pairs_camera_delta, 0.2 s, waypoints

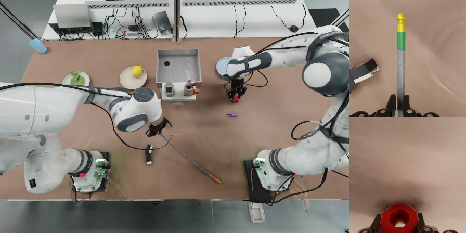R 422 -113 1016, 16 77 61, 96 -28 10, 43. L -84 85 802, 5 46 89, 72 -63 29, 9. Camera 937, -1 -35 -94

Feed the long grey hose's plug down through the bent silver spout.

R: rotation rx=+0.1 ry=+0.1 rz=+0.0 grip=-40 | L: position x=+1 y=-20 z=-35 rotation rx=-1.9 ry=+2.8 rz=+2.2 grip=-9
